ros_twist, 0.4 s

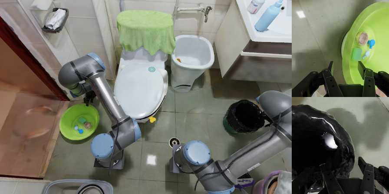R 326 -868 272, 6 7 -100, -67 -74 -10, 65. L 467 550 120, -47 15 -87, -82 27 50, 60. Camera -160 21 1427, 49 1 -87, 6 -100 2

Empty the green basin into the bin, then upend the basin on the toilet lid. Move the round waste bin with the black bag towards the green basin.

right_twist: {linear: {x: 0.009, y: 0.010, z: -0.138}, angular: {x: 0.00, y: 0.00, z: 0.00}}
right_gripper: {position: 0.065}
left_twist: {linear: {x: -0.023, y: 0.009, z: -0.043}, angular: {x: 0.00, y: 0.00, z: 0.00}}
left_gripper: {position: 0.060}
